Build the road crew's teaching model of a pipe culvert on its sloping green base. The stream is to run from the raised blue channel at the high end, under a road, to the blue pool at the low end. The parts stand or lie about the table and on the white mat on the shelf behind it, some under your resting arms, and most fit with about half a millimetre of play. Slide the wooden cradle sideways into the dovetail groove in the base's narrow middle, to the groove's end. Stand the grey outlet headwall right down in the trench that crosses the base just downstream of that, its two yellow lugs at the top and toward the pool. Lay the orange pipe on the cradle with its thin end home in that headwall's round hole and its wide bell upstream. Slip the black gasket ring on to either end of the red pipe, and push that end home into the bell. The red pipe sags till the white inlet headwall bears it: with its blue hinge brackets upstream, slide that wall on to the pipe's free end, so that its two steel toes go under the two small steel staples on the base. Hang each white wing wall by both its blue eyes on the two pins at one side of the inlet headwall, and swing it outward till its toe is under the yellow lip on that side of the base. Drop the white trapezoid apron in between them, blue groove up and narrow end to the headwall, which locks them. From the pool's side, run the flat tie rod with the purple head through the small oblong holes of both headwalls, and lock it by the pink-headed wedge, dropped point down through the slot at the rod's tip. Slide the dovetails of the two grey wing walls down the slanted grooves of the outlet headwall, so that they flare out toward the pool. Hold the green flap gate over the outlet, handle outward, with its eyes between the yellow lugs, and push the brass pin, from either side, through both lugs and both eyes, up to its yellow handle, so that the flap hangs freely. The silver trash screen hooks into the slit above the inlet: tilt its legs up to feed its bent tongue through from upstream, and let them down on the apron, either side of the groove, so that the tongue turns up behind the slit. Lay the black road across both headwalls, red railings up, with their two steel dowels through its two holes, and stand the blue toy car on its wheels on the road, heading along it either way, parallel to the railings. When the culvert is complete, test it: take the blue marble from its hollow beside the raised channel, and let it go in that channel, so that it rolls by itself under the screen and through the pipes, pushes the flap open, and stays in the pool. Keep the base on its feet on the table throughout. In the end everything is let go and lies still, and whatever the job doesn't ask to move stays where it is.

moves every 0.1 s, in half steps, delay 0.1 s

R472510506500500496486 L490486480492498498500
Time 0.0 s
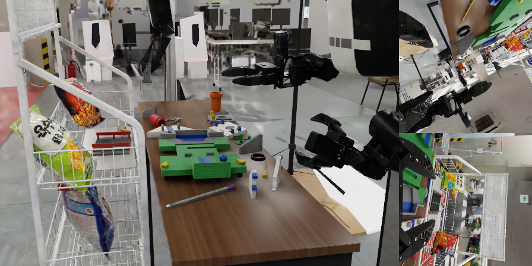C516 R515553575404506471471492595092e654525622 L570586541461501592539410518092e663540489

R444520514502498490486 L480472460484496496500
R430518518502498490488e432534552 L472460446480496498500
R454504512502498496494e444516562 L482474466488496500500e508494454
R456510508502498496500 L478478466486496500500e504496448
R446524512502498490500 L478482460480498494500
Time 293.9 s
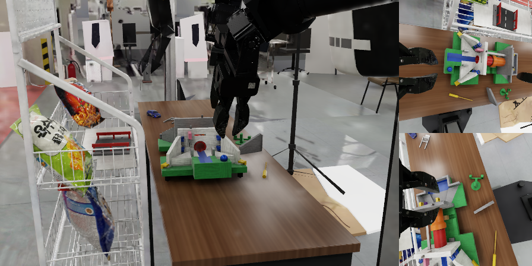C516 R512571560489599511492510401033e533467626 L516571485491591541598501519019e592484421

R560498484496468482500e498486490
R558504486498468482500
R558512486498468480500
R554532486498470482500
R548546488498474484500
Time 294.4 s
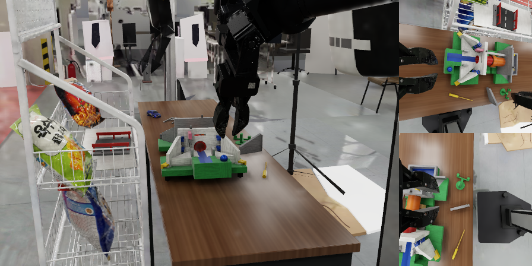C516 R528573555505600506524505403033e532467623 L516571485491591541598501519019e592484421

R538542494498480486500
R524538496500486490500
R514536496500490494500
R514536498500492494500
R510528500500494496500
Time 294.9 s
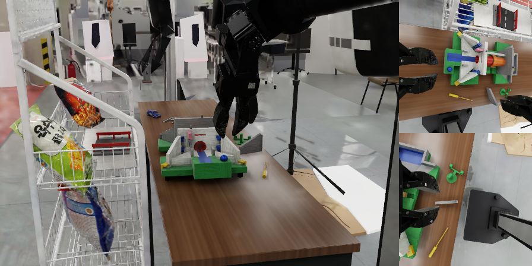C516 R535582554512599507536502407033e530471618 L516571485491591541598501519019e592484421

R508522498
R508518498500496498500
R506518498
R504516500500496498500
R506516500
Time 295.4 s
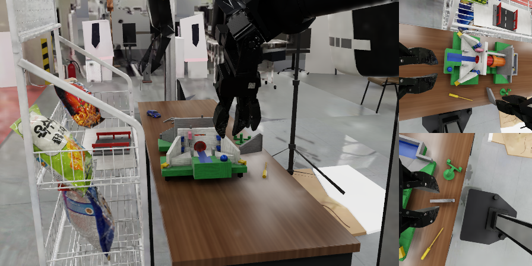C516 R537587553514599507539501408033e529474616 L516571485491591541598501519019e592484421

R506514500500496496500
R504510498
R498506500
hold
hold
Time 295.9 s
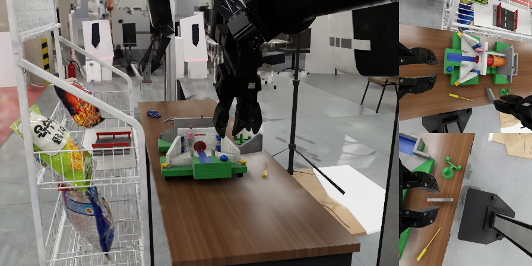C516 R538589553516598507541500409033e529476614 L516571485491591541598501519019e592484421

hold
R502516500
R502528500
R504530502
R500516502
R500514500
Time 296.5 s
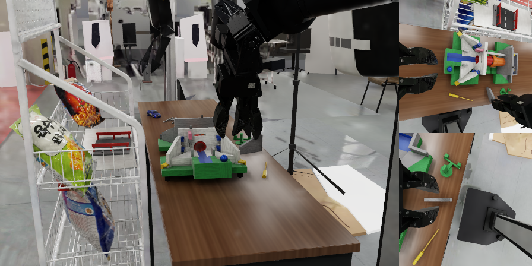C516 R538594553516598507542500409033e529478613 L516571485491591541598501519019e592484421

R500514500
R502516500
R500516500
R500516500
R500516502
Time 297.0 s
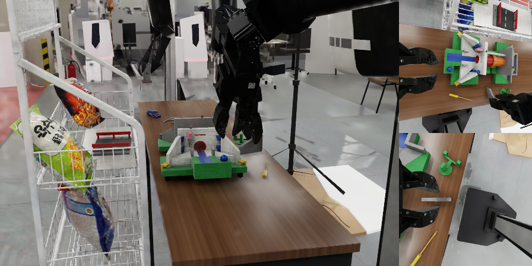C516 R538597553516598507542500409033e529480612 L516571485491591541598501519019e592484421

R500510500
R500504500500500500468
R498500498500500500468
R498500500500500500476
R500500500500500500493
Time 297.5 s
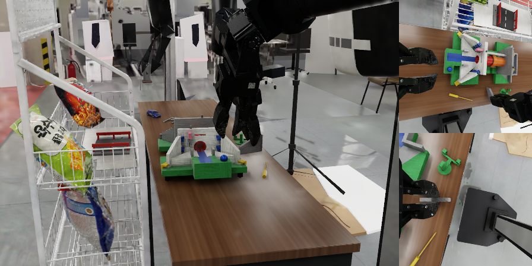C516 R538599553516598507541500409008e529481612 L516571485491591541598501519019e592484421

R500500500500500500493
R500500500500500500493
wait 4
R500460500
R500422500
R494392496498502502493
R496384498496506502493
R490410500492518506493
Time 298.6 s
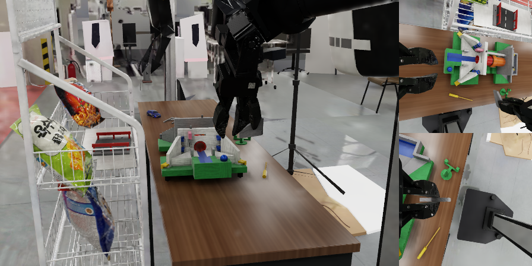C516 R539583554517598507540500408009e530474617 L516571485491591541598501519019e592484421

R486440502490528508493
R490472508488534506493
R488488506488534506493
R490496508488534506493
R492498508488534506493
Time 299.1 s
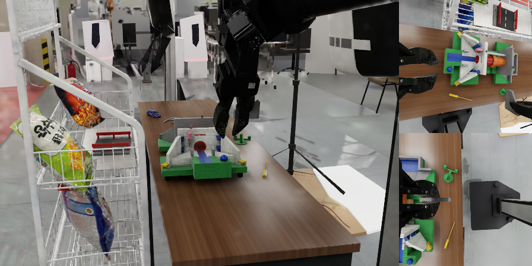C516 R535573555511599494513492401009e536468633 L516571485491591541598501519019e592484421

R492498510488534506493
R492498508488534506493
R492500508488534506493
R492500508488534506493e528506536
R494500508490534506493e526506532
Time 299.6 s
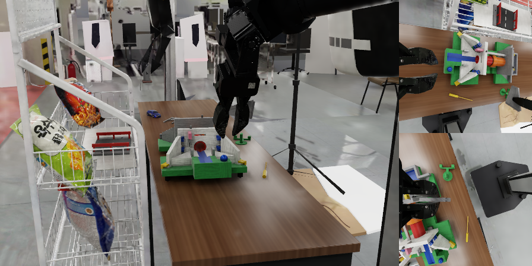C516 R531573557501598481482481403009e543471645 L516571485491591541598501519019e592484421

R492498510490534506493
R494498508488534504493
R494500508488534504493
R494500508488534506493
R492500508488534506493
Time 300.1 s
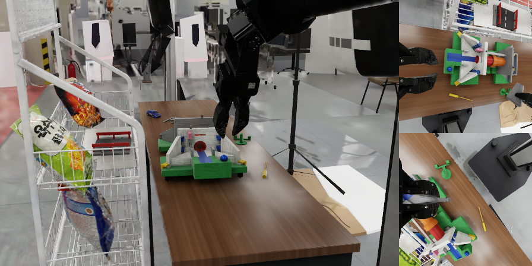C516 R527573559487595473455470416009e549474652 L516571485491591541598501519019e592484421

R494500506488534504493
R492498506490536502493
R492496508490536498493
R490494506492534498493
R488492508494534494493
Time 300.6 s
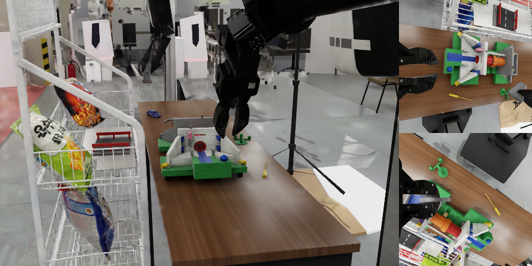C516 R524573562476592470431462438009e552479655 L516571485491591541598501519019e592484421

R490492504494534490493
R484490504494534490493
R484488502494534488493
R480488504496534488493
R478488504496534488493
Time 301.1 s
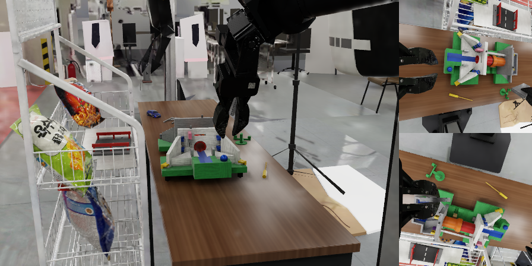C516 R522571564477594475410470467009e551483653 L516571485491591541598501519019e592484421

R480490506494536486493
R478490506494536486493
R478488506496534488493e488506486
R478488504496534488493e486500486
R474488508496536488493
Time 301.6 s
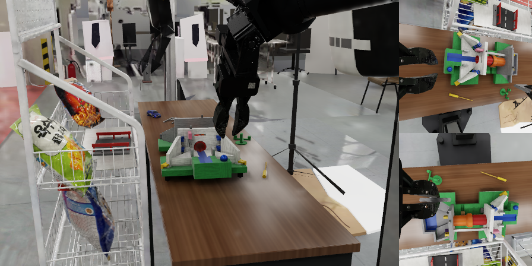C516 R519570566482596478402481494009e548487650 L516571485491591541598501519019e592484421

R476488508496536488493
R480492508494536486493
R480490506494536486493e492486494
R480492510496538486493e490472496
R474492514498538486493
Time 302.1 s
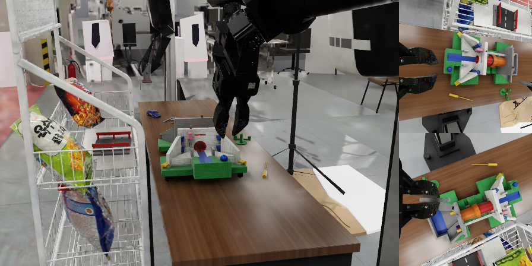C516 R516568568488597479404494526009e546489647 L516571485491591541598501519019e592484421

R478508512496534486493
R482522508496530488493
R492530506498516492492e498488502
R498528504e498482502
R498518504
